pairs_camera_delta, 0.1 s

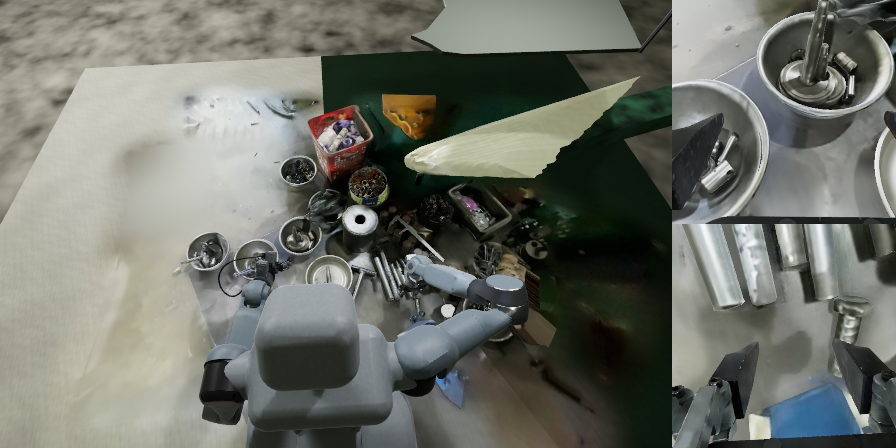R 321 324 1444, 3 55 84, 99 -10 4, 53. L -254 138 1432, 11 -38 92, 99 9 -8, 101. Camera 1510, -2 -50 -87

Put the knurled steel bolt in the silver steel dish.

R: position x=+26 y=+10 z=+5 rotation rx=-2.1 ry=+0.3 rz=-0.3 grip=+1
